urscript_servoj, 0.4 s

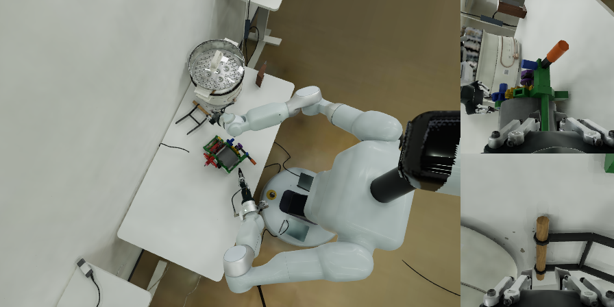R joints -14 65 -33 67 -91 15 -61, 707 -237 71, 64 -29 -71, 39 92 -3, 30. L joints -14 -59 123 -94 -6 9 -53, 422 1 59, 53 -78 -33, -34 16 -93, 18. Camera 390 213 1336, 9 -21 -97, -93 -37 0
servoj([-0.2423, 1.1353, -0.5702, 1.1703, -1.5914, 0.2643, -1.0655]) # right
rq_move(171) # right
servoj([-0.2427, -1.0358, 2.1429, -1.6487, -0.0975, 0.1504, -0.9174]) # left
rq_move(205) # left

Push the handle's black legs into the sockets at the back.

servoj([-0.2355, 1.1566, -0.5796, 1.1042, -1.6055, 0.2570, -1.0212]) # right
rq_move(207) # left
